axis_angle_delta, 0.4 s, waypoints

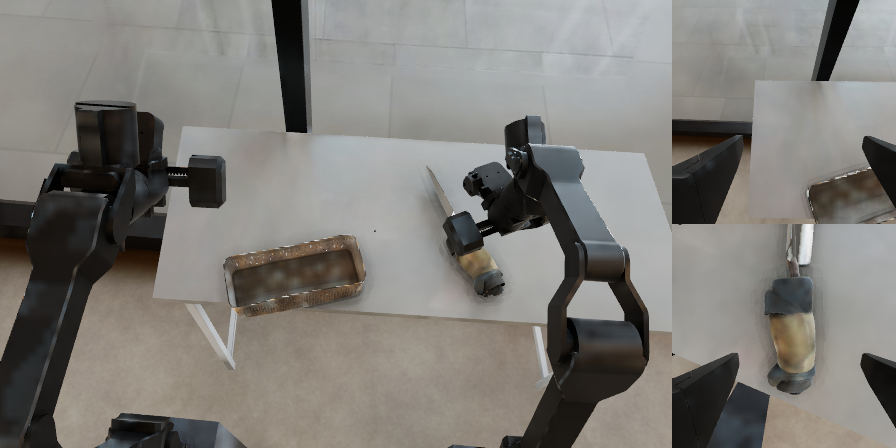R 397 -232 124, 12 6 -99, 46 -89 0, 86. L 350 256 321, 74 2 -67, 3 -100 0, 86. Camera -49 0 919, 49 3 -87, 9 -100 1

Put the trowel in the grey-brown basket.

right position: 0.1 0.2 -3.9; rotation: 0.04 0.63 -0.77 1.0; gripper: 8.6
left position: 0.0 0.0 0.0; rotation: 0.25 0.41 0.88 0.1
